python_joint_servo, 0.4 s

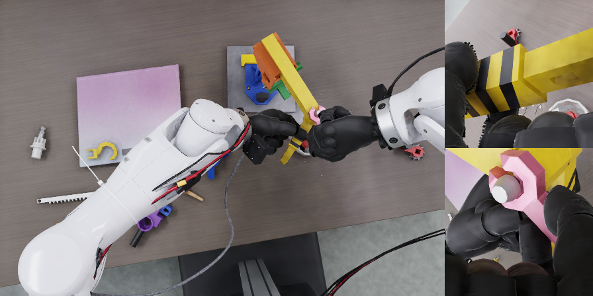R joints 9 -28 -18 -98 -88 -46 -47, 418 -148 290, 1 3 -100, 4 -100 -3, 10, tips 17 -131 191, 16 -156 187, -3 -123 118, 10 -123 107, 23 -120 99. L joints 17 -67 6 -78 -95 41 -9, 421 -125 227, -22 -97 3, 0 -3 -100, 23, tips -19 123 196, -19 156 194, -27 122 116, -12 121 111, 6 120 104. Camera 347 50 1167, 8 -1 -100, -16 -99 0
right.servo_j([0.151, -0.494, -0.321, -1.719, -1.534, -0.810, -0.821])
right.gripper.move(0.010)
right.move_thumb(0.017, -0.131, 0.191)
right.move_index(0.016, -0.156, 0.187)
right.move_middle(-0.003, -0.123, 0.118)
right.move_ring(0.010, -0.123, 0.107)
right.move_little(0.023, -0.120, 0.099)
left.servo_j([0.289, -1.165, 0.101, -1.358, -1.654, 0.716, -0.149])
left.gripper.move(0.023)
left.move_thumb(-0.019, 0.123, 0.196)
left.move_index(-0.019, 0.156, 0.194)
left.move_middle(-0.027, 0.122, 0.116)
left.move_ring(-0.012, 0.121, 0.111)
left.move_little(0.006, 0.120, 0.104)

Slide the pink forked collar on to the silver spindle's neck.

right.servo_j([0.185, -0.500, -0.366, -1.720, -1.518, -0.794, -0.821])
right.gripper.move(0.000)
right.move_little(0.024, -0.120, 0.099)
left.servo_j([0.270, -1.170, 0.136, -1.352, -1.674, 0.700, -0.152])
left.gripper.move(0.000)
left.move_index(-0.020, 0.156, 0.194)
